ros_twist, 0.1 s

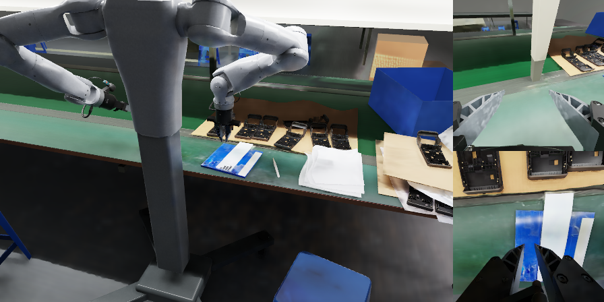R 246 -155 63, 1 -1 -100, -12 -99 1, 17. L 248 304 146, 78 -21 -59, -26 -97 0, 83. Camera -923 -519 723, 83 25 -50, 29 -96 0

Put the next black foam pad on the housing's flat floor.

right_twist: {linear: {x: -0.207, y: -0.124, z: -0.006}, angular: {x: 0.06, y: -0.06, z: -0.11}}
right_gripper: {position: 0.016}
left_twist: {linear: {x: 0.000, y: 0.000, z: 0.000}, angular: {x: 0.00, y: 0.00, z: 0.00}}
left_gripper: {position: 0.083}
